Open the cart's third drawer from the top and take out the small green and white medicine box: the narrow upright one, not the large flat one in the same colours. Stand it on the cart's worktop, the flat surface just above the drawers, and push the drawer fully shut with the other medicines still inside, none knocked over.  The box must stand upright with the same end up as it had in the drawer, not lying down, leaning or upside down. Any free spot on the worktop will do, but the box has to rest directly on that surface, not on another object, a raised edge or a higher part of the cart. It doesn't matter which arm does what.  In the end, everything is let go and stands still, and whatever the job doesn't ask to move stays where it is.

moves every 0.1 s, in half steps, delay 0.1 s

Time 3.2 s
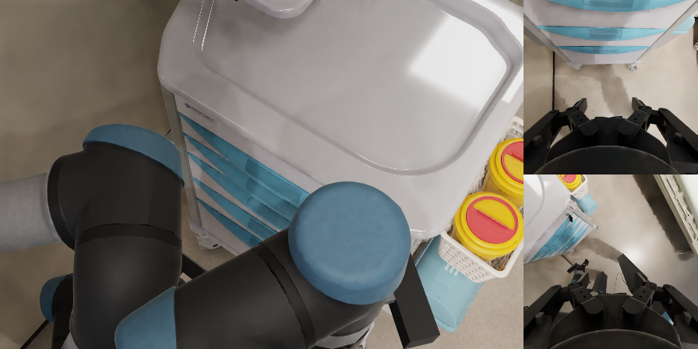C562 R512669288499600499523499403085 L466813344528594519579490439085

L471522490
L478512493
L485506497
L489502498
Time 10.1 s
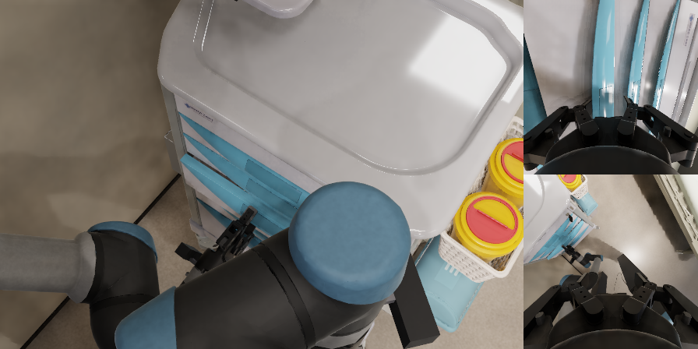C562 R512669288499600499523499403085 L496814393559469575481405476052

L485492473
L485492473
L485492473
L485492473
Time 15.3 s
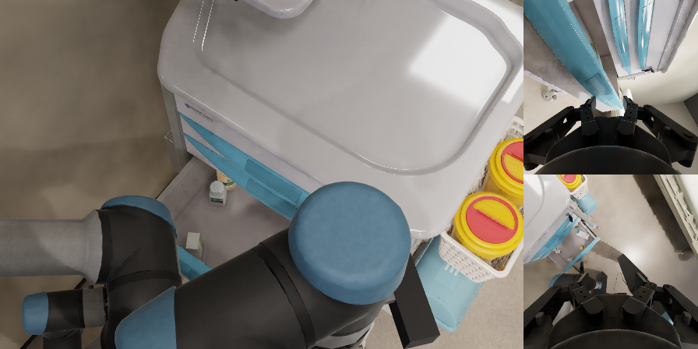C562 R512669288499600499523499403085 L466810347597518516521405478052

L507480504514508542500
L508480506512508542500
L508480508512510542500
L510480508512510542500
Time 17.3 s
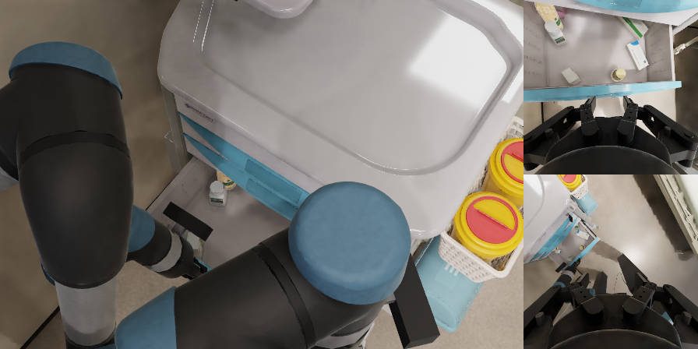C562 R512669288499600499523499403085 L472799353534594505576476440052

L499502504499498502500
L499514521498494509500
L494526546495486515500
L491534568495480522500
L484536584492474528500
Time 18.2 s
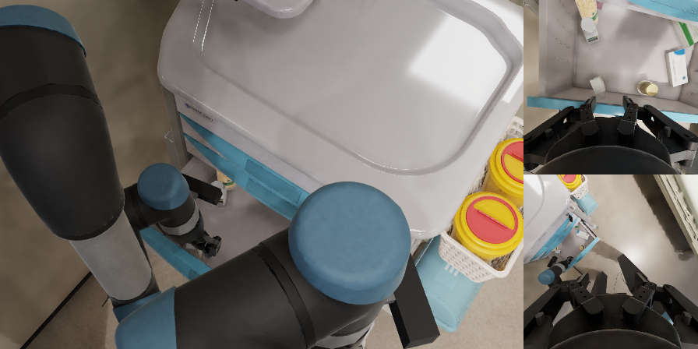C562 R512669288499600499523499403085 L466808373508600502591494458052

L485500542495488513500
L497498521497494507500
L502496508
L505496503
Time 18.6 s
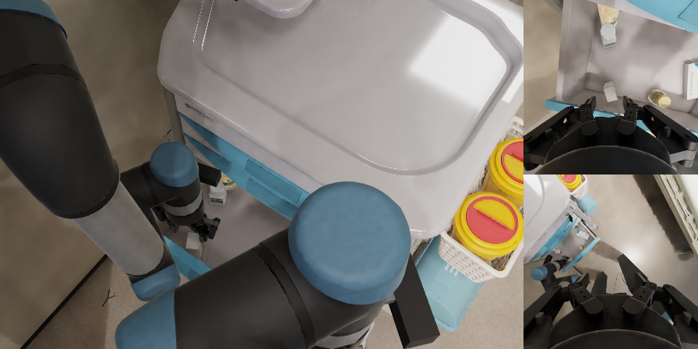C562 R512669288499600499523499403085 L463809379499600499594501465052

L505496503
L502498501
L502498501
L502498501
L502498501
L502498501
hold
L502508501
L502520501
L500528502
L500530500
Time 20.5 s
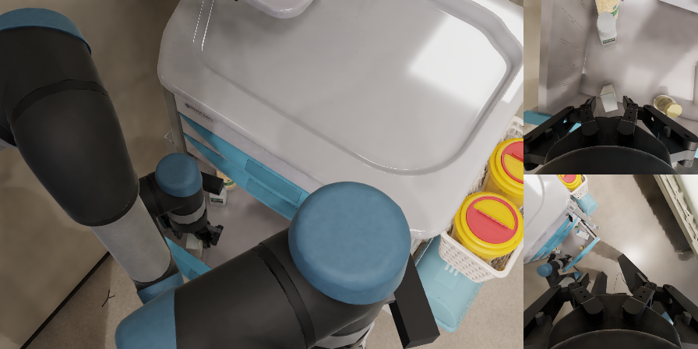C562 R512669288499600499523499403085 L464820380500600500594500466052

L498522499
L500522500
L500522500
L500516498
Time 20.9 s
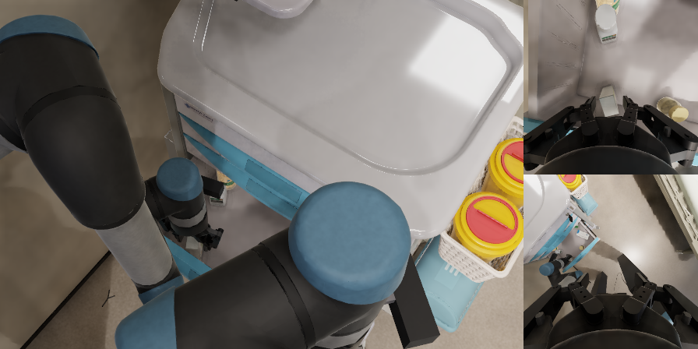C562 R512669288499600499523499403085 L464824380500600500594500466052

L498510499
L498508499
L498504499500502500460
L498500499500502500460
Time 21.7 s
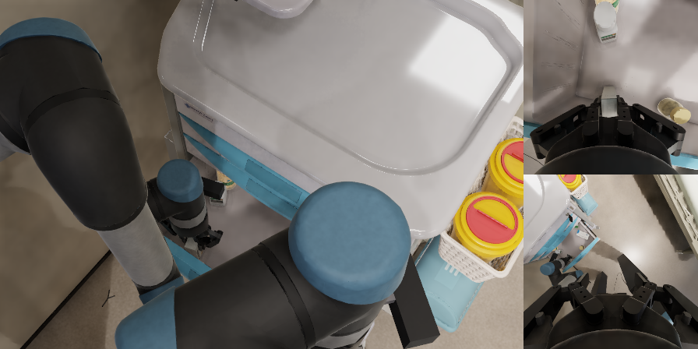C562 R512669288499600499523499403085 L464825380500600500594500465025

L498496499500500500476
L498492499
L498482499
L498472499
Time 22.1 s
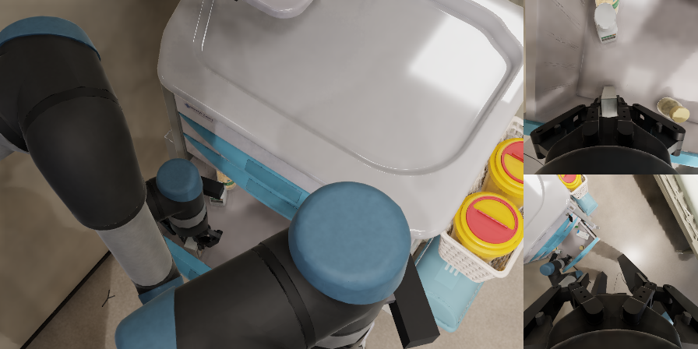C562 R512669288499600499523499403085 L464824380500600500594500465025

L498478499
L498480499505500497490
L498480500509500494490
L498472500514500491490
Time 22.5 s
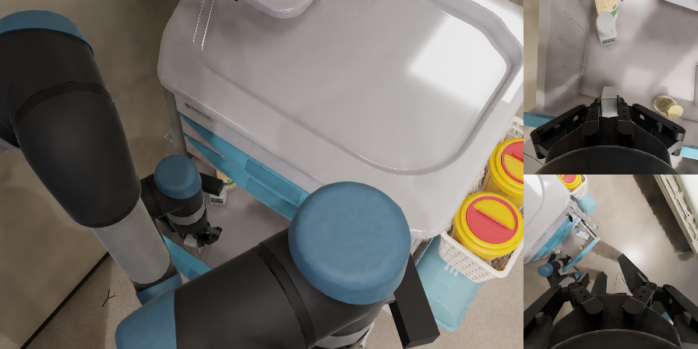C562 R512669288499600499523499403085 L464820380501600501594499465025

L500470500514500491490
L500470498514500491490
L501470498512500491490
L500472500512502491490
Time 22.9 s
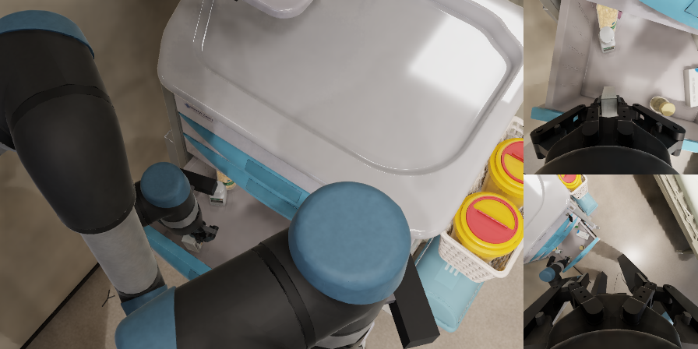C562 R512669288499600499523499403085 L464814380507599510594497465025

L500472500514502491490
L500480498509500494490
L500490498
hold
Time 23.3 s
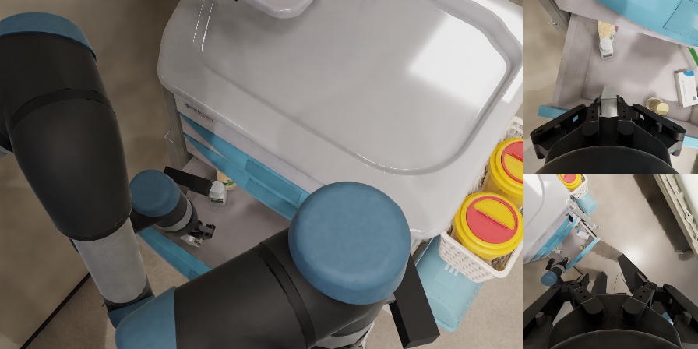C562 R512669288499600499523499403085 L464810380512598517593494465024

hold
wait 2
L506490501500502500490
L524460505502506500490
L548416512502512501490
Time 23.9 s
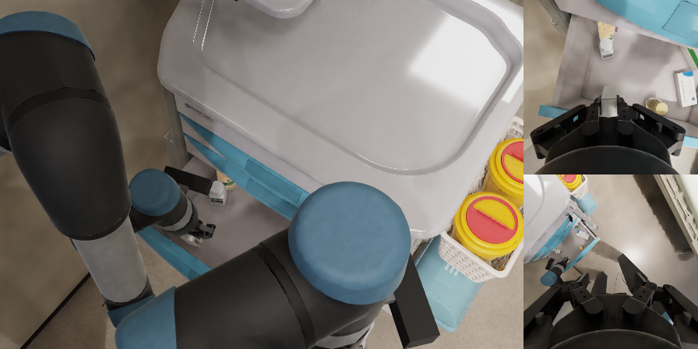C562 R512669288499600499523499403085 L465809381512598517593494464024

L567370515504518501490
L576330517506524501490
L573300514508526500490
L563280506508528500490
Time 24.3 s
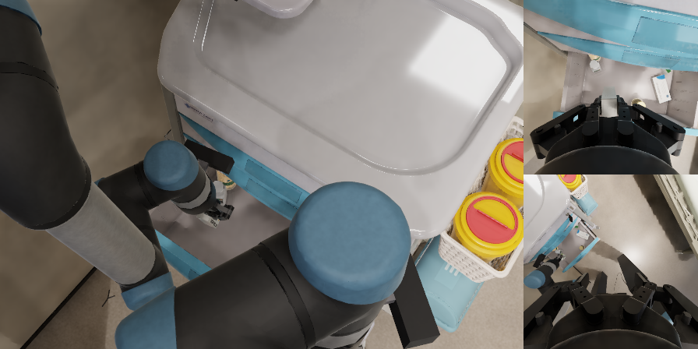C562 R512669288499600499523499403085 L476785383514597518589496454024

L545272498506528501490
L527276492506528501490
L509292488506526501490
L496322484508522500490
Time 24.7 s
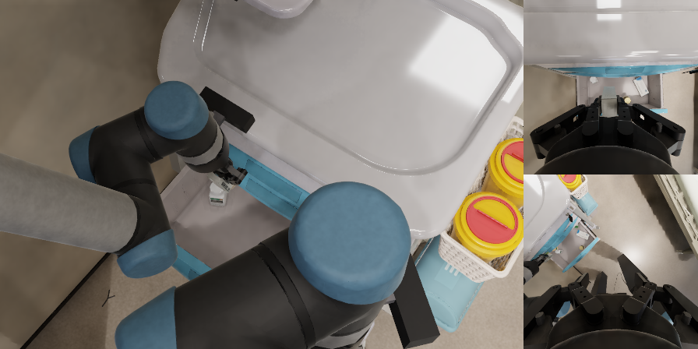C562 R512669288499600499523499403085 L483745383516597519580499439024

L491364486506516501490
L491414490504510501490
L497462495
L501490498
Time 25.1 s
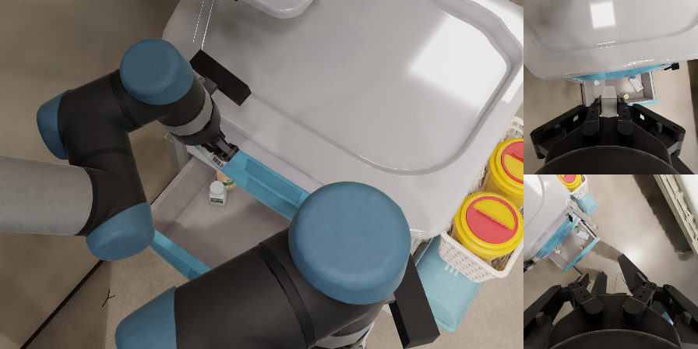C562 R512669288499600499523499403085 L481723381517596521574502432024

hold
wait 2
L509498502
L525498511499504502490
L551498523497508505490
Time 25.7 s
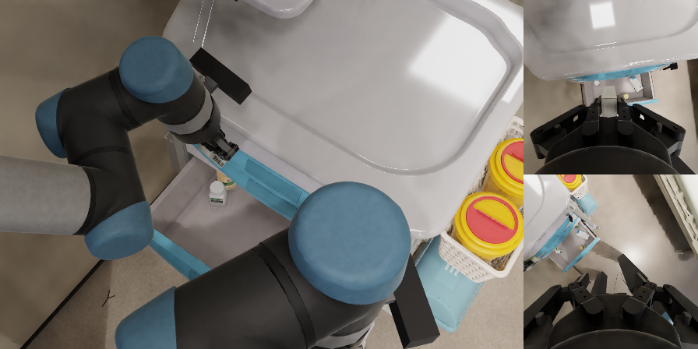C562 R512669288499600499523499403085 L482722381517596521573502432024

L576498536496514509490
L592498544494516512490
L604498552493518514490
L608502559491520514490
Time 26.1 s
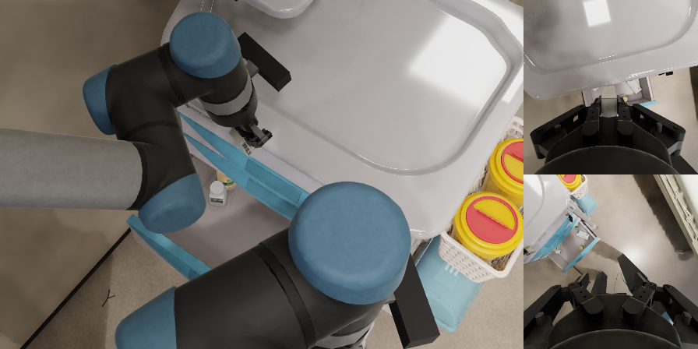C562 R512669288499600499523499403085 L496721387514598517567504426024

L609506565489522515490
L604510566489522513490
L597510564489522513490
L583514559488522511490
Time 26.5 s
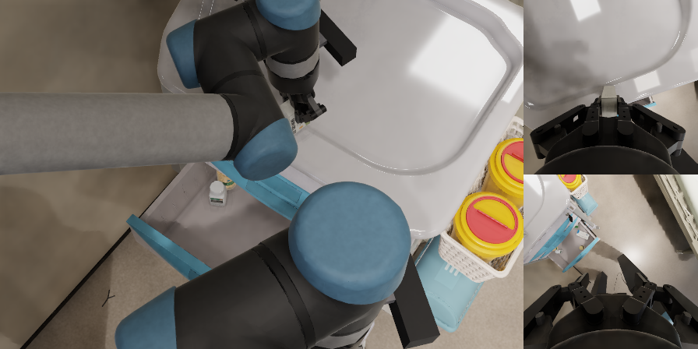C562 R512669288499600499523499403085 L515721398507599510556504417024

L570514554488520511490
L554516549490516509490
L540516540492514508490
L528516531493510506490
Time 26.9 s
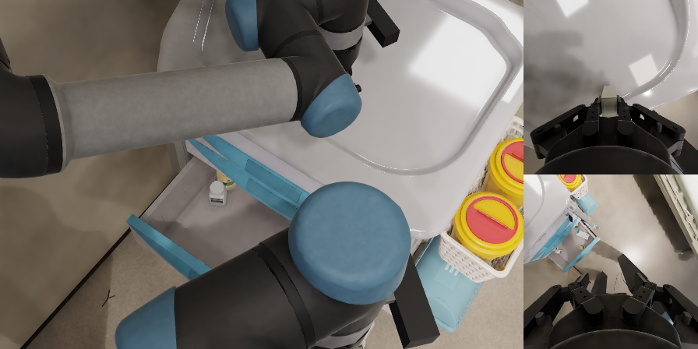C562 R512669288499600499523499403085 L529723408501600502544501410024

L515512519495506503490
L507508511
L499506504
L499506502
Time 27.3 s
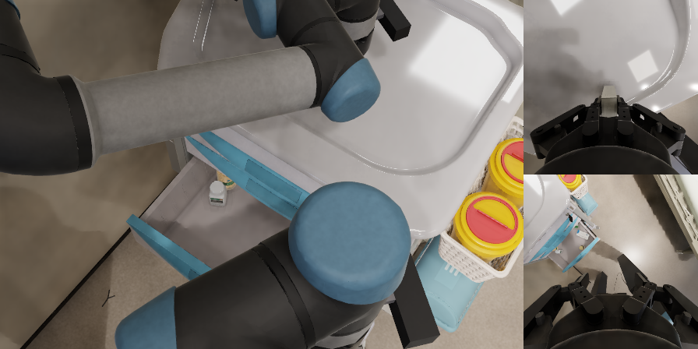C562 R512669288499600499523499403085 L531724410500600500542500409024

L496506501
L497506503
L497504503
L499502502
L498504500
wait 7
L498514500
L498524500
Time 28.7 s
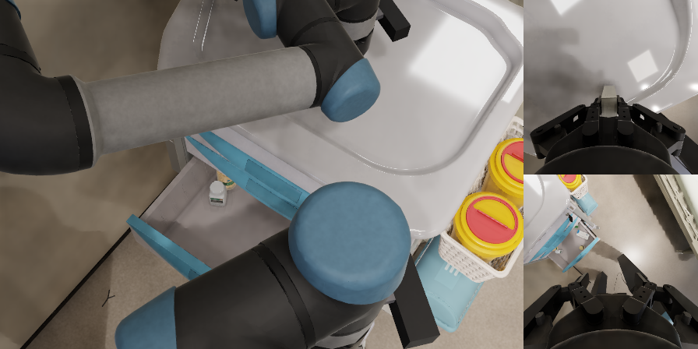C562 R512669288499600499523499403085 L531725410500600500542500409024

L498526500
L500520500
L500514500
L500510500
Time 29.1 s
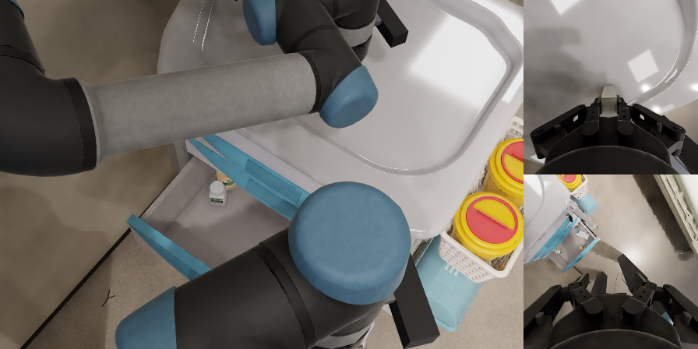C562 R512669288499600499523499403085 L531728410500600500542500409024

L498506500
L498504500
hold
hold
L500502500500500500528
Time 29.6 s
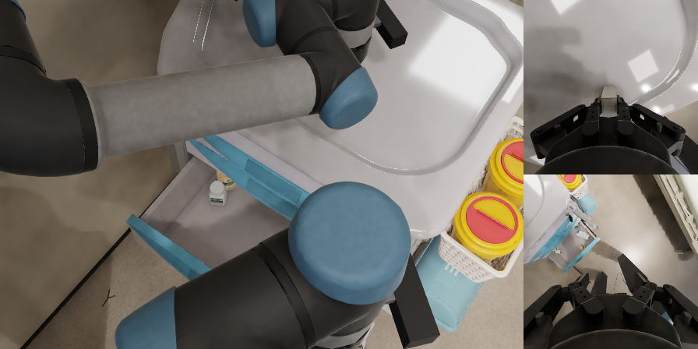C562 R512669288499600499523499403085 L531729410500600500542500409024

L500502500500500500528
L500500500500500500528
L500498500500500500518
L500492500500500500507
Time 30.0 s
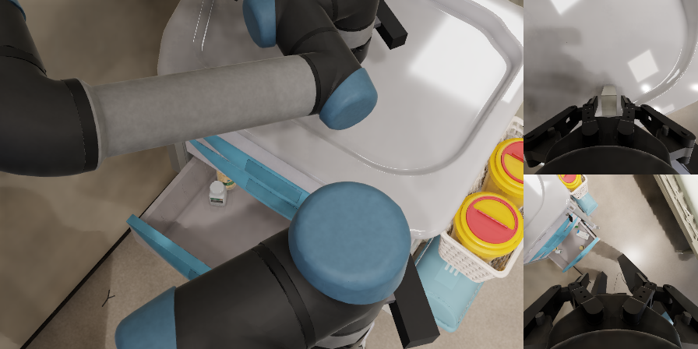C562 R512669288499600499523499403085 L531729410500600500542500409049

L500486500
L500474500
L502464500
L502456501
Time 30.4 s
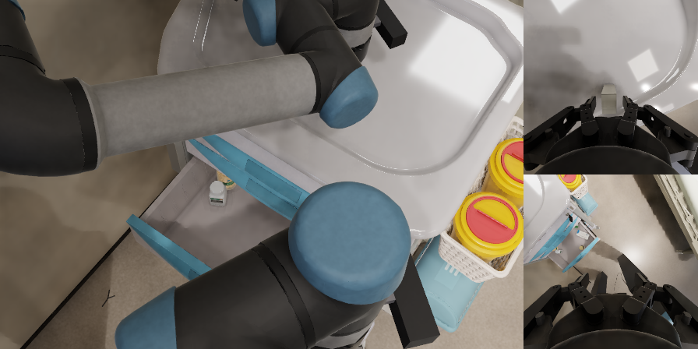C562 R512669288499600499523499403085 L531728410499600500542500409052

L502454501
L504452501
L504452501
L504462501
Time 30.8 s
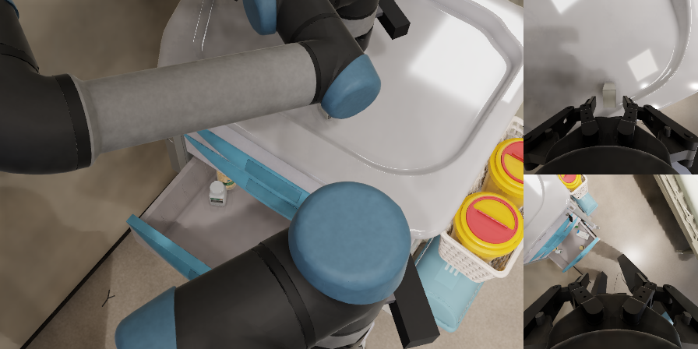C562 R512669288499600499523499403085 L530722410499600499542500409052

L504474501
L504484501
L504486501
L502486500
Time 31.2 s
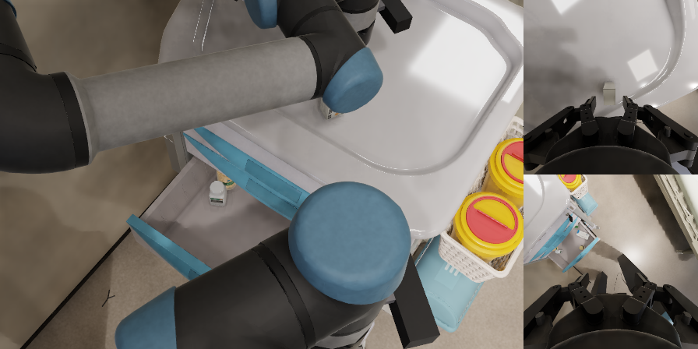C562 R512669288499600499523499403085 L531720410499600499542500409052

L502486500
L502490500
L502494500
L502494500
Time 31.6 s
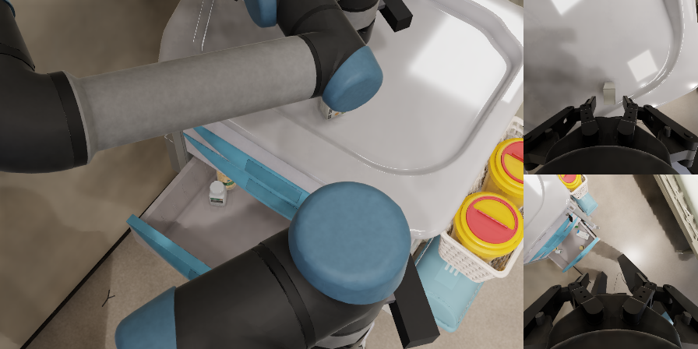C562 R512669288499600499523499403085 L531719410500600500542500409052

L502494500
L502496500
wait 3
L499496496
L497496488
L492496473501500498500
L486496458503498497500
L479494443505496497500
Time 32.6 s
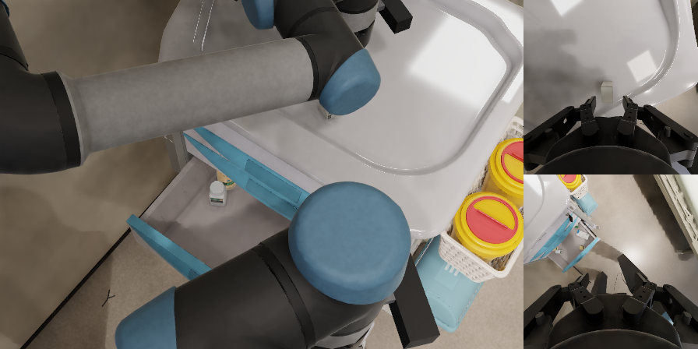C562 R512669288499600499523499403085 L530718408501600500542500409052

L472494433507494496500
L462498423507494494500
L449500413506494492500
L436502408506494492500
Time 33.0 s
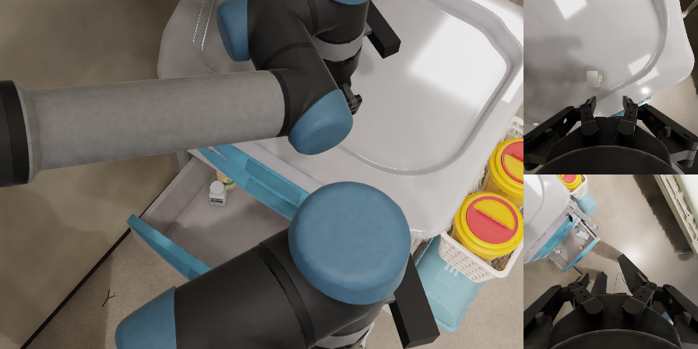C562 R512669288499600499523499403085 L525717395504600504545502411052

L425504405506494492500
L414508405506494492500
L404512403506492490500
L394514405506492490500
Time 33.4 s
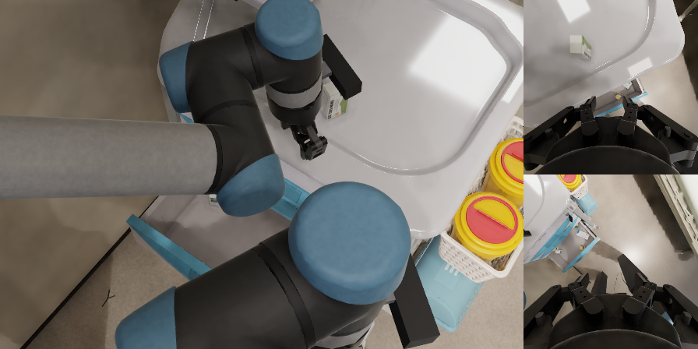C562 R512669288499600499523499403085 L511717378509599508549503413052

L387516411504492491500
L385520420504494491500
L385522428504494491500
L389524435504494491500
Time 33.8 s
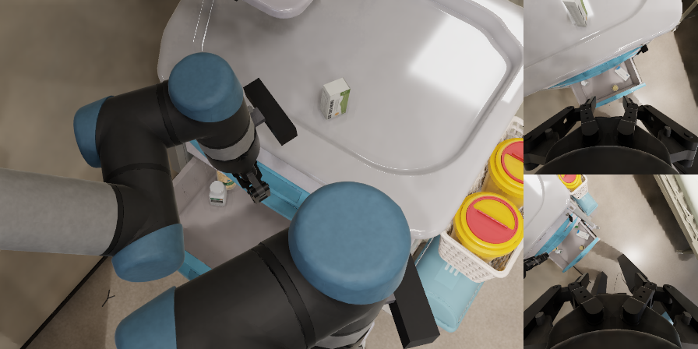C562 R512669288499600499523499403085 L491720363515598512553502415052

L395522444502494491500
L407522454503496493500
L422518465501496494500
L441516475
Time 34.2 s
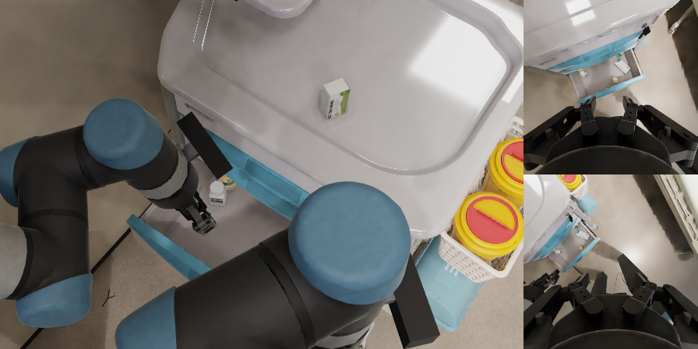C562 R512669288499600499523499403085 L474723353520597514556500417052

L462512486
L482508494
L493504497
L496504499
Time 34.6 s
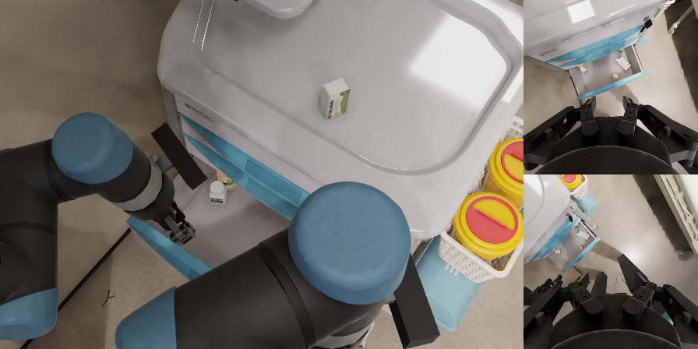C562 R512669288499600499523499403085 L468725350521597514557499418052

L496504499
L494504499
L494504499
L494504499
L496506501
L496506501
L496504501
L496502501
L496502501
L498504500
L498504500
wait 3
L502508500
L512522499502498500500
L524546498
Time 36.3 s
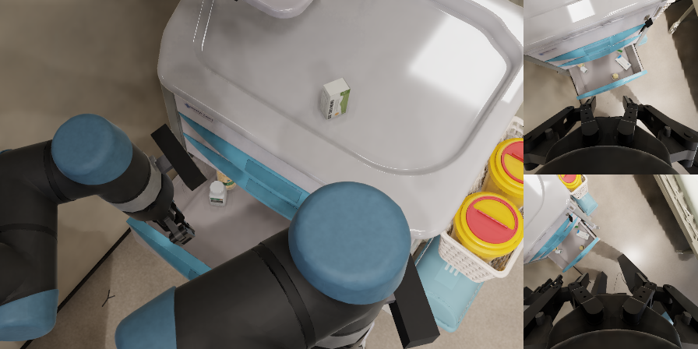C562 R512669288499600499523499403085 L468726350521597514557500418052

L538570497502494500500
L546596495502494500500
L550616495503492497500
L547634491503492497500
